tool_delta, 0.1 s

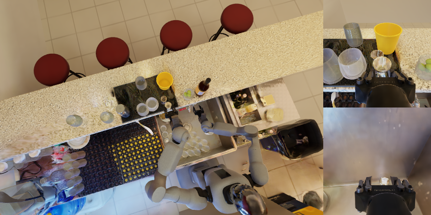R 355 1735 325, -15 64 75, 98 0 19, 54. L 46 1234 235, -22 65 73, 96 0 29, 36. Camera 1949, 0 98 18, 100 0 0

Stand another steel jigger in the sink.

R499500500500500500501 L502500498500501500464
